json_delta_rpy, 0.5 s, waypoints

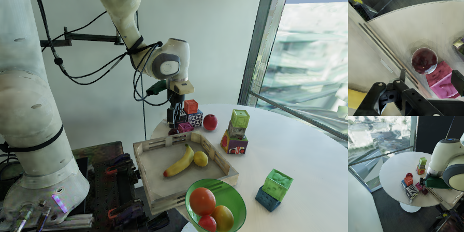R 438 162 89, -1 2 -100, 64 77 1, 72. Camera 183 -449 488, 33 81 -48, 93 -36 3

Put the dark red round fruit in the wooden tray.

{"arm": {"position": {"x": -2.0, "y": 8.2, "z": -11.6}, "rotation": {"roll": -1.2, "pitch": -0.9, "yaw": -1.2}, "grip": 0.83}}
